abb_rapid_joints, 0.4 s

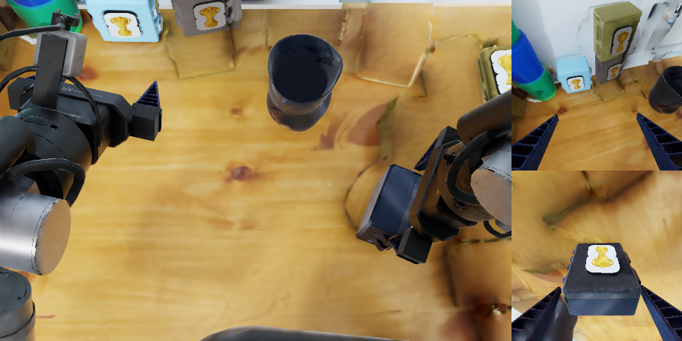R joints -33 -44 23 -112 -57 97 63, 341 -174 113, 4 13 -99, -95 31 0, 103. L joints -9 8 7 -137 14 84 92, 439 209 222, 79 -14 -59, -15 -99 3, 103. Camera 144 13 926, 27 2 -96, 8 -100 0
T_ROB_R: MoveAbsJ [-32.6,-44.0,23.2,-111.9,-56.8,96.8,62.8], vmax, fine, tool0;
T_ROB_R: g_MoveTo 103.4;
T_ROB_L: MoveAbsJ [-8.8,7.7,6.7,-137.0,14.3,84.2,91.7], vmax, fine, tool0;
T_ROB_L: g_MoveTo 103.4;

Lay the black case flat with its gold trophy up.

T_ROB_R: MoveAbsJ [-32.6,-44.0,23.3,-111.5,-56.8,96.6,62.7], vmax, fine, tool0;
T_ROB_R: g_MoveTo 49.4;
